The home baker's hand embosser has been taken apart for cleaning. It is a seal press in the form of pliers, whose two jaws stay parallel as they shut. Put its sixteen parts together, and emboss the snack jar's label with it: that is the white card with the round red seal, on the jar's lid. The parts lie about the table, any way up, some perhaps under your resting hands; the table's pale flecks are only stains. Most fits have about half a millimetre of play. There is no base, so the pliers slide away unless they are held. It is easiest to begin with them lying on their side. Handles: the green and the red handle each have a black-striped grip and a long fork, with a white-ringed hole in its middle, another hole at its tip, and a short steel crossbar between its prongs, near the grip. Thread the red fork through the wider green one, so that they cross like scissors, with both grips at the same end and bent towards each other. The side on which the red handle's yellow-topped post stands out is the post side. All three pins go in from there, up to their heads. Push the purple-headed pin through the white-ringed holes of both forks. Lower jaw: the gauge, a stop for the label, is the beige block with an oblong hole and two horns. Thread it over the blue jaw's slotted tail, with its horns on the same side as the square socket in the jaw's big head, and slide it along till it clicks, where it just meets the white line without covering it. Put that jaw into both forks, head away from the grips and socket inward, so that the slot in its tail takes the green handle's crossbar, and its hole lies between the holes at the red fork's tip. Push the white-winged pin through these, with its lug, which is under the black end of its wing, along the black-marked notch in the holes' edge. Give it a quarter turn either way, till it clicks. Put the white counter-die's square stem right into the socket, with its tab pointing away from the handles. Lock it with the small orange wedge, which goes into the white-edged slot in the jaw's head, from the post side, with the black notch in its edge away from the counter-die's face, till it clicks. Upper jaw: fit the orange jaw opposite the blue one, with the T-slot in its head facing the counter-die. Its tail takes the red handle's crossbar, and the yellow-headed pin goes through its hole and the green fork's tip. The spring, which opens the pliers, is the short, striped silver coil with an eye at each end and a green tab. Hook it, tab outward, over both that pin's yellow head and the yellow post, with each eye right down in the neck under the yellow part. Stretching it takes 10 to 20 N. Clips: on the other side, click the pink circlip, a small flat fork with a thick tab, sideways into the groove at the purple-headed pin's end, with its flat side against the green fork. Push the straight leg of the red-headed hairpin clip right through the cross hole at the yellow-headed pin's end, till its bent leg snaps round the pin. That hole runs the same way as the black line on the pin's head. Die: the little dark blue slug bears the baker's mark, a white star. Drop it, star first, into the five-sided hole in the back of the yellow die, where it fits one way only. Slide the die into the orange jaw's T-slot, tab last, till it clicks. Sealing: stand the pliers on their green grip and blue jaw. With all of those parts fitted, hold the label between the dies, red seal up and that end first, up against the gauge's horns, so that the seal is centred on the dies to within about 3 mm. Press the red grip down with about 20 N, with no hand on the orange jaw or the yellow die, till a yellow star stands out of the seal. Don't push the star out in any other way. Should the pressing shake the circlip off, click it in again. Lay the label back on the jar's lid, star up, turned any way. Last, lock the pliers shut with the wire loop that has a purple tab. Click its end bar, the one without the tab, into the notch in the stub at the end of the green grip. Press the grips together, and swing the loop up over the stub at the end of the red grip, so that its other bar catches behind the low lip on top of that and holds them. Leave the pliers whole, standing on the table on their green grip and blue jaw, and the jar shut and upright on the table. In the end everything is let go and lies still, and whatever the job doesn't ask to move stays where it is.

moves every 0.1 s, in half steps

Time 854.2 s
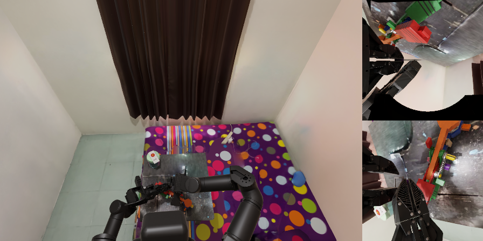C549 R488798376477587544404473502031e581706329 L489796364581540543526410534007e410776260

R500500500500500502509
R500500498500500500507
hold
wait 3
R507480491
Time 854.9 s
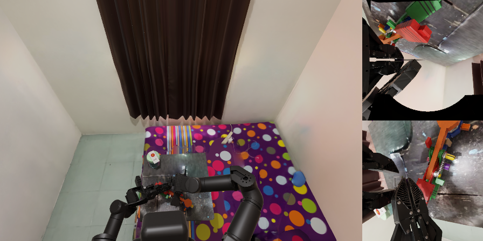C549 R488798375476587544404473502038e581706328 L489796364581539543526410534007e410776260

R512460481
R514446481
R512444481
R507464489 L474496502513514509495e454482526
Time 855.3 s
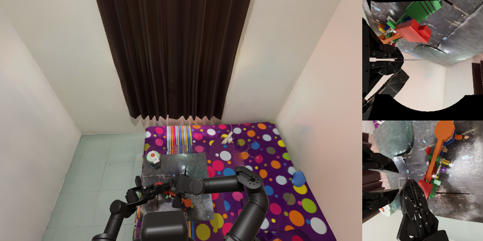C549 R491789370476587543404473502038e586702326 L489796363582539542527409532007e409775261

R502484500 L450492505526526520495e424468551
L435490512530530525495
L439488512530530525495
L437490514531530527495
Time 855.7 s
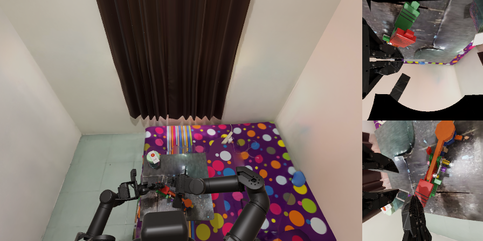C549 R491788370476587544404473502038e587701325 L477794364583545533546411504007e395768272

L437488514533532527495
L441488516533534527495
L447486515533534527495
L453486516537534527495
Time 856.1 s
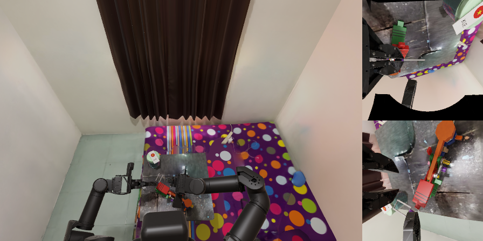C549 R491788370476587544404473502038e587701325 L466793366580554524559425471007e387759283

L457486514539536529495e447436535
L461484512539538531495e437420532
L461494508538542537495
L470496505535540535495
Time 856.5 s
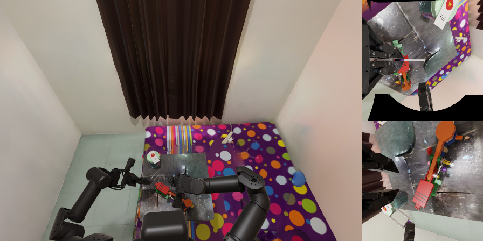C549 R491788370476587544404473502038e587701325 L457792369573566519560452436007e378746289

L474492506535536533495
L476496504533536533495
L478498504535536535495
L478498504535536535495
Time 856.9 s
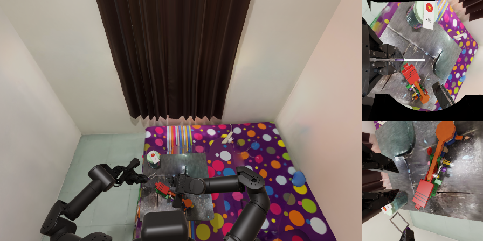C549 R491788370476587544404473502038e587701325 L452791371559578521548486414007e373736291

L480500502533538535495
L480500504533538535495
L482502502533536535495
L482504502535536535495
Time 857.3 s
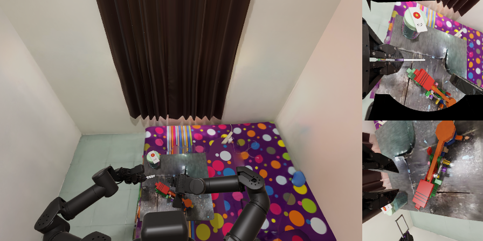C549 R491788370476587544404473502038e587701325 L447791373544585529523520405007e369730290

L484504501533538533495
L484506501533536531495
L482508504535534529495
L484512501538536525495
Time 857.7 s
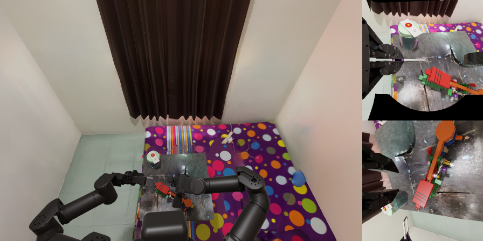C549 R491788370476587544404473502038e587701325 L444791376534584542490548413007e366725286

L486514501540536522495
L486522499540536518495
L490526499539538512495
L484530499539534510495
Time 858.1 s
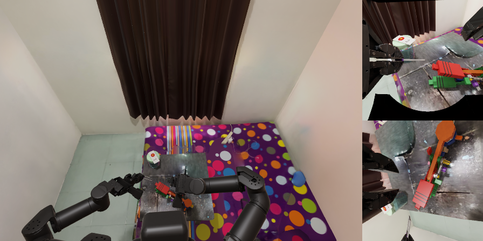C549 R491788370476587544404473502038e587701325 L442793378539571559462571440007e363722279

L484532501539532508495
L492540501537534507495
L492548501537534509495
L500556502537532507495
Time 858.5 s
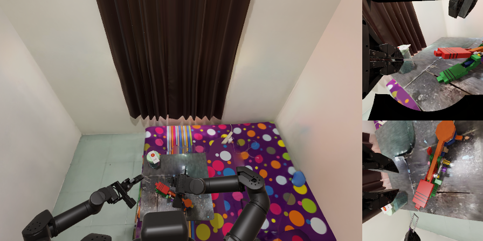C549 R491788370476587544404473502038e587701325 L442799379552553567446581477007e363724277

L510562501535530507495
L512566501533530507495
L512564501533530505495
L510560503529526505495
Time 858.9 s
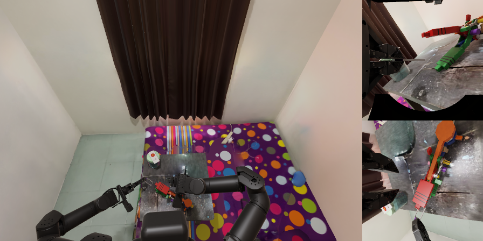C549 R491788370476587544404473502038e587701325 L445811380566538565442580512007e367733281

L510558501527522506495
L516548499518514504495e529548509
L519548490508508503495e524542502
L517528492504504500495
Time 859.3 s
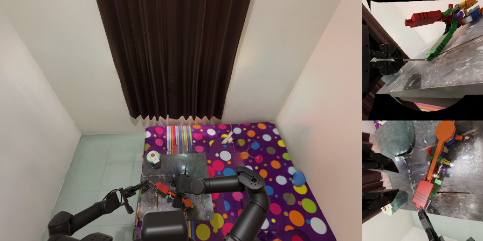C549 R491788370476587544404473502038e587701325 L448820379571532562442576527007e372742284

L510520497502502500495
L506506499
hold
hold
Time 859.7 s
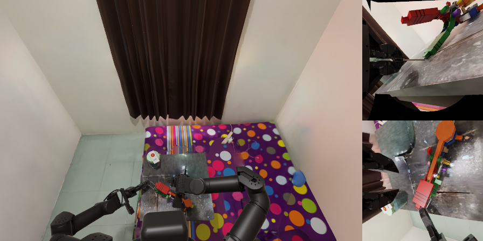C549 R491788370476587544404473502038e587701325 L449821379572532562442576528007e374743284

hold
R500508496489512513500
R497514492478524524500
R499518490477528528508
R499516490477526528508
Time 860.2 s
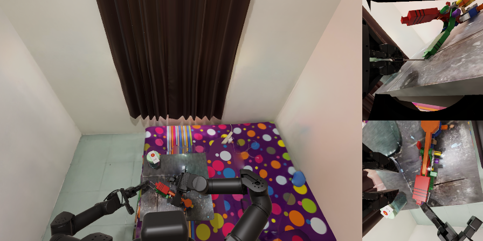C549 R490789369468588536411459522042e591706322 L449822379572532562442576528007e374743284

R501520486473530533510
R499520490473534535506
R501524488471534535508
R499522486469534535506
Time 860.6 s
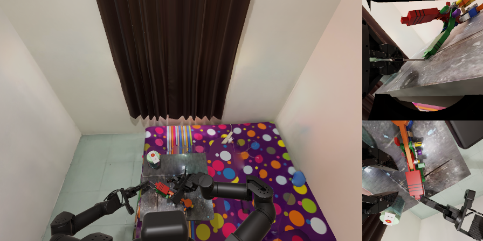C549 R490793366453584527433446551051e597713316 L449822379572532562442576528007e374743284

R501524490469534535508
R501522492471534535506
R503524490469534535508
R501524488469534535506
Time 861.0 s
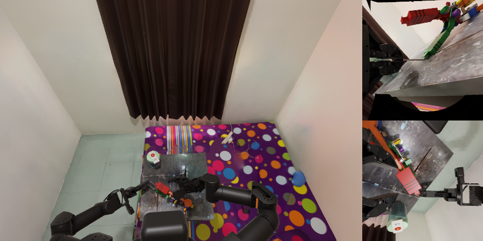C549 R489796364438575523463446576059e602719310 L449821379572532562442576528007e374743284

R503524488469536533508
R501524488469534533506
R501524488471534535505e515542462
R503526490471534535500e512542461
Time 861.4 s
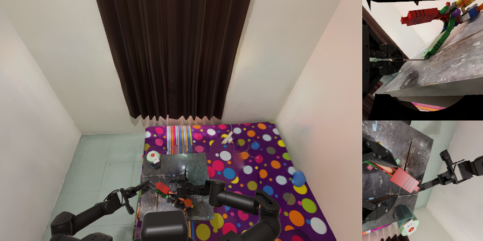C549 R488799362425562525498459591066e604726304 L449821379572532562442576528007e374743284

R503530486469534535500
R505528487469534533500
R505528486471530531500
R503526488475528528500
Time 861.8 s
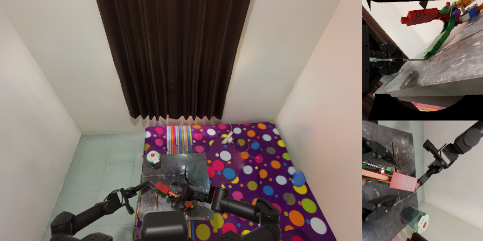C549 R488802361418548532527482595067e606732298 L449821379572532562442576528007e374743284

R503524488478524522500
R501520488480520520500
R499512492485514515500
R499512492491510509500
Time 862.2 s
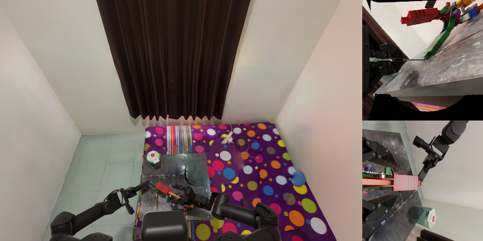C549 R489805359417541538541498591067e605736295 L449821379572532562442576528007e374743284

R498506496496506504500
R498506496
R500504498
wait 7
R475514510502500498500
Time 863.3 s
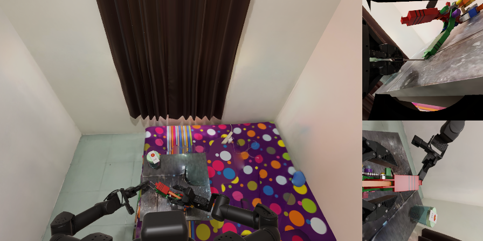C549 R488806359418541539542499591067e604737295 L449821379572532562442576528007e374743284

R452526521504500496500
R448522519
R462514520
R477510516
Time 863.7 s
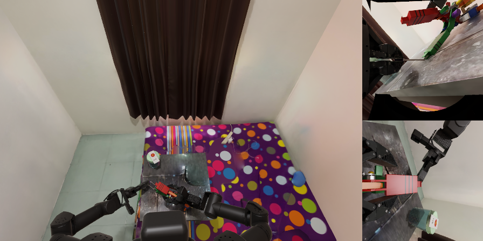C549 R479811362418542539542498591067e598743299 L449821379572532562442576528007e374743284

R485504511
R493502507500500500460
R498500504500500500460
R500498502500500500460
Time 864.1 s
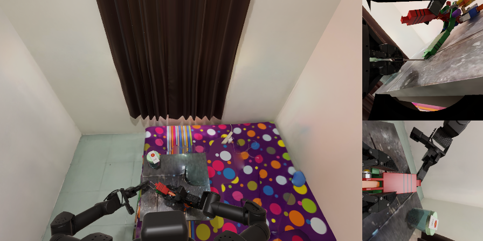C549 R478812363418542539542498591048e597744300 L449821379572532562442576528007e374743284

R500498502500500500460
R500498502500500500460
R500498502500500500460
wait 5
L504500496504500498495
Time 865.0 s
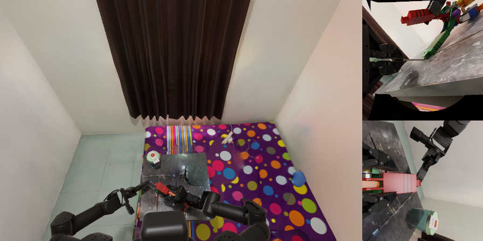C549 R478812364418542539542498591048e597744301 L449821379572531562442576529007e374743284

L507500491506500497495
L509504489504500498495
L507502493
L504502498
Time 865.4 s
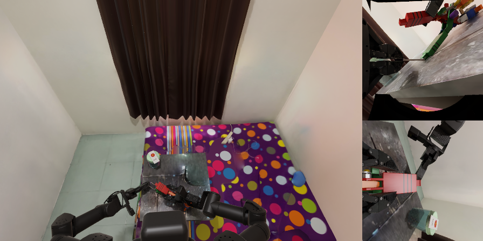C549 R478812364418542539542498591048e597744301 L450821378572528563443576531007e374744283

hold
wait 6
L506500497
L510498495504498500495
L508498495
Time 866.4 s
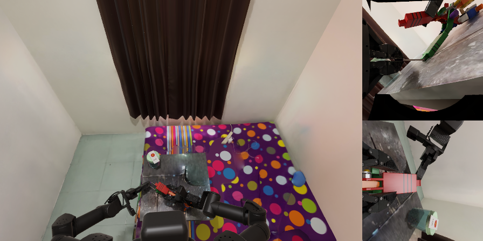C549 R478812364418542539542498591048e597744301 L451821378572527564443576532007e374745283

L506502495
hold
hold
L508498495
L513498493
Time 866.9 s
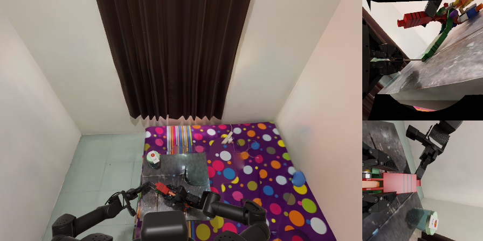C549 R478812364418542539542498591048e597744301 L451821378571527565443575532007e374745282

L515496491
L519496488
L523496486
L527496483
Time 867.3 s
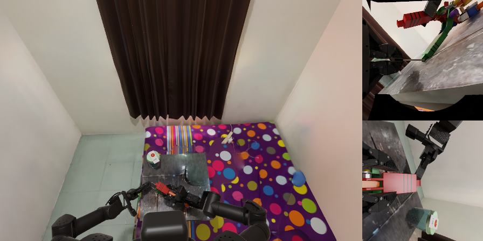C549 R478812364418542539542498591048e597744300 L452821378570528566441575531007e374745282

L525496484498506496495
L523496484498506496495
L519496488
L511498493
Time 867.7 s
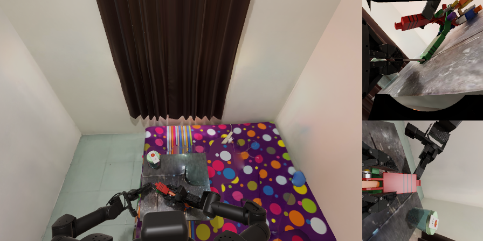C549 R478812364418542539542498591048e597744300 L454821376571528565442575531007e374745282

L511498493
L511498493
L511496493
L511496493
L511498493
L512498495
L512498495
L511498493
L511498493
L508498495
L504500498
L504500498
L506500497
L506498497
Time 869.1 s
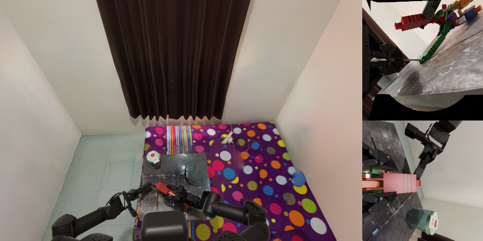C549 R478812364418542539542498591048e596744301 L453821376571528564443576531007e374745282

L506498497
L506500497
L506500497
L506500497
L506498497
L506498497
L506500497
L506500497
L506498497
L506498497
R498512502495500490490 L506500497
R498524504490502483490 L506500497
R496526504488502479490 L506498497
R496528502488500477490 L504500498
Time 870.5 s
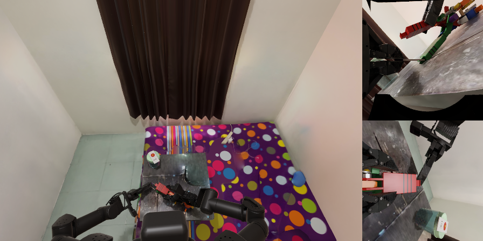C549 R478817364425554537543499590048e595742304 L454821376571527564443576531007e374745282

R496524502490500479490 L504500498
R498520502493500485490 L504500498
R498516500495500488490 L504500498
R498508500497500492490 L504500498
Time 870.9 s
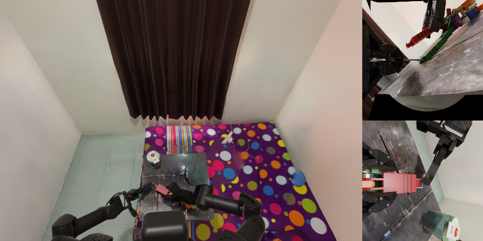C549 R478821364431564534543499590048e591742309 L454821376572527564443576532007e374745282

R498508500497500492490 L504500498
R498510502495500490490 L504500498
R498512502495500490490 L504500498
R498512502495500490490 L504502498
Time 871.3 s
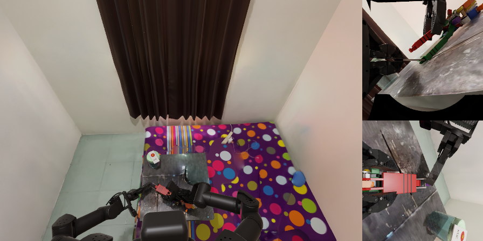C549 R478823364436570532544499590048e589741311 L454821376572527564443576532007e374745282

R498510500497500494490 L504502498
L502502498
L502502498
L504502498
L504502498
L504502498
L504502496
L504502496
L504502498
L504502498
L504502496
L504502496
L504502498
L504502498
L508496495501500514495
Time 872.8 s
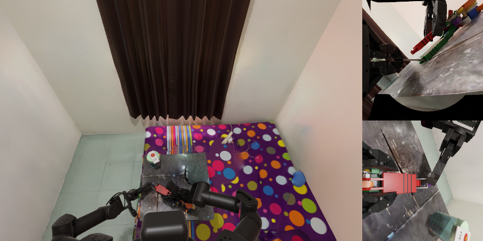C549 R478824364437571531544499590048e588741312 L454820377571528564441574532007e374745282

L514490495505500528495
L515486491509500529495
L515488489511500527495
L515490487511500527495
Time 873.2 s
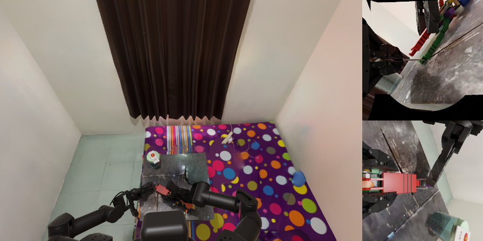C549 R478824365437571531544499590048e588741312 L457818376563539568426557536007e372742282

L515490487513500527495
L517490486512502525495
L517490486512502525495
L511494491507500515495
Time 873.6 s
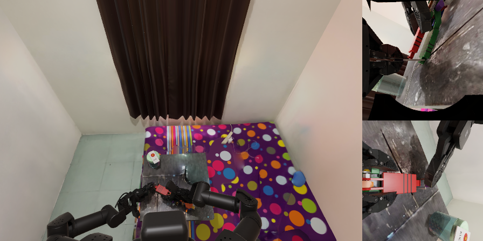C549 R478824365437571531544499590048e588741312 L459817375555543572417539540007e371741282

L505496493
L503498494
L504498496
L504498496
L504498496
L504498496
L504498496
L504498496
L504500498
L504500498
L504498498
L504498498
L508496495503498510495
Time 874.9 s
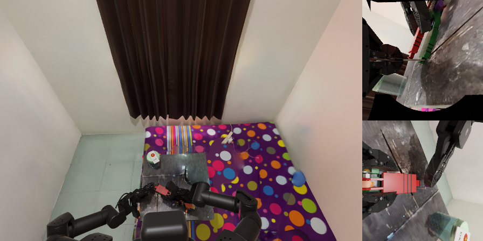C549 R478824364437571531544499590048e588741312 L459816374553544572416536540007e371741282

L511492493506494520495
L517492492508496521495
L519492492510500521495
L518492494510502517495
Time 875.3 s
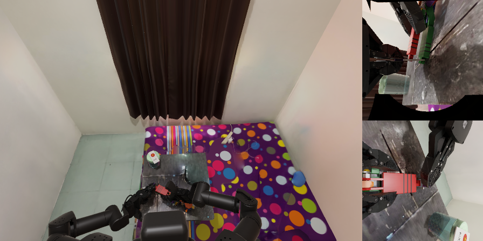C549 R477824364437571531544499590048e588741312 L461816373543548576410519539007e372741283

L516494495509502515495
L518494494510500517495
L518494494509500515495
L512494497505500508495
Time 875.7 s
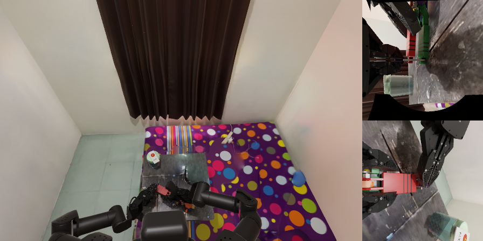C549 R477824364437571531544499590048e588741312 L463815372537548579408505540007e373742284

L508496499
L508496499
L506496499
L506496499
L506496499
L506496499
L506496499
L506496499
L506496499
L504496500
L504496500
L504496500
L504496500
R500490500 L504496500
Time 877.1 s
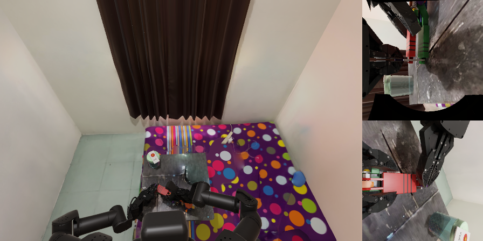C549 R478824364437571531544499590048e588741312 L463815371537548579408505540007e373743285

R500482500 L504496500
R498484504 L502496502
R497488506
R495490507
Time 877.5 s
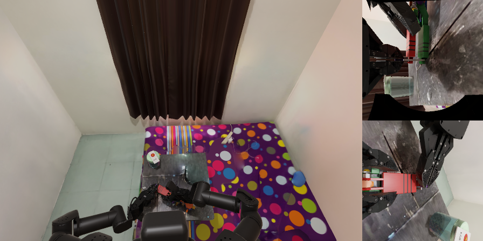C549 R478824364437572530544500590048e588741312 L464815371538548579409505540007e373743285

R495490507
R495490507
R495490507
R495490507
R496492504
R496494502
R496496500
R498496500
R498496500
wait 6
R498498500502498504490
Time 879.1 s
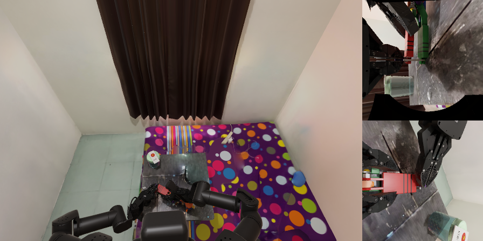C549 R478822364437571531543499590048e588741312 L464815372537548579408505540007e373743285

R498498500503498506490
R500502498503500506490
R500504496503500506490 L504500498
R499502494503500506490 L504500498
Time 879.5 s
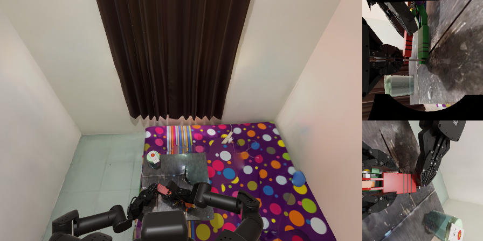C549 R478822365434568533543499590048e590741311 L463815372537548580408505540007e373743285

R499502494 L504500498
R499502494 L504502496
R498502496 L504502496
R498502496 L504502496
R498502496 L504502496
R498502496 L504502496
R498502496 L504502496
R498502496 L504502496
R498502496 L504502496
R498502496 L502502498
R498502496 L502502498
R498502496 L504502496
R498502496 L504502496
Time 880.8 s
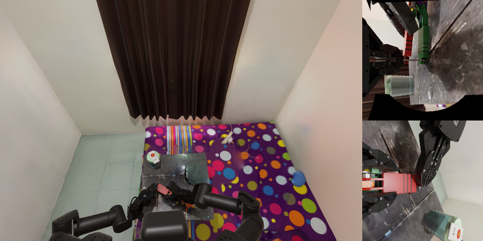C549 R478822365434567533543498590048e590741310 L463815372537548580408505540007e373743285

R498502496498500500515 L502502498
R498502496498500500515 L502502498
R498502496498498500513 L502502498
R505508493498500498506 L488504503
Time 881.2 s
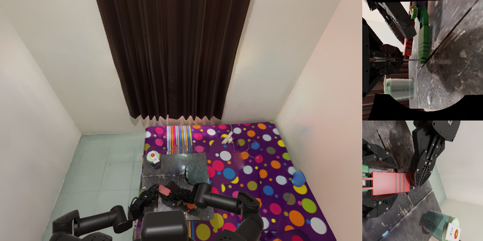C549 R477820365433566533543499590060e590741310 L466815371539548579409507541007e374743285

R505510493 L486502505
R505510493 L488502505
R505510493 L488502505
R505510491 L488502505
R523496484 L488502505
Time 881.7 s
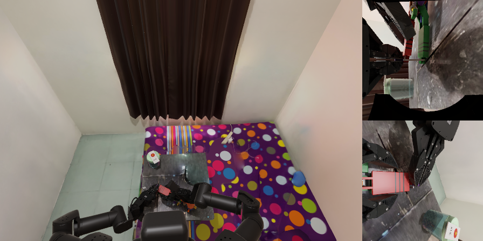C549 R477820366433566534544499590061e590741310 L466815370539548579409507541007e374743285

R538480476 L490502505
R548474481 L492502505
R546472482 L494502503
R555468487 L494502503
